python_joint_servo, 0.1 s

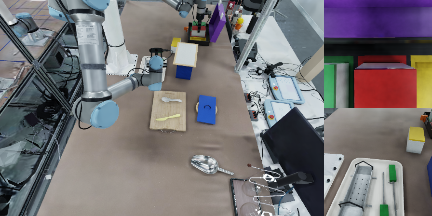R joints 34 -84 104 -20 127 -4, 323 -197 176, -7 70 -71, 100 9 -1, 45. L joints -61 -120 -64 -118 -127 -39, 681 488 66, 6 -1 -100, -5 -100 1, 71. Camera 419 -1121 994, -3 57 -82, 100 7 1
right.servo_j([0.597, -1.466, 1.810, -0.347, 2.216, -0.071])
right.gripper.move(0.045)
left.servo_j([-1.066, -2.102, -1.109, -2.053, -2.208, -0.677])
left.gripper.move(0.071)

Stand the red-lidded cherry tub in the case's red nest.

left.servo_j([-1.071, -2.127, -1.074, -2.022, -2.234, -0.650])
left.gripper.move(0.031)
